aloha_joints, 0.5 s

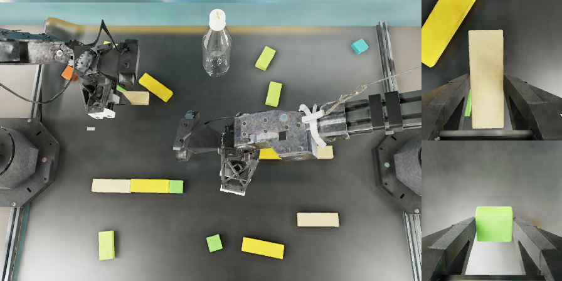R joints 0 21 9 0 61 11, 2 -51 53, 0 -1 -100, 98 -20 0, 29. L joints 38 -7 50 -26 33 60, 149 198 57, -1 -38 -93, -100 3 0, 27. Camera -134 0 704, 27 1 -96, 2 -100 -1
[0.657, -0.123, 0.866, -0.458, 0.568, 1.047, 0.40, -0.004, 0.363, 0.159, 0.008, 1.061, 0.196, 0.42]

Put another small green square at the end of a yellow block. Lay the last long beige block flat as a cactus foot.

[0.553, -0.252, 1.066, -0.454, 0.456, 0.947, 0.24, -0.074, 0.323, 0.270, 0.009, 0.982, -0.078, 0.27]
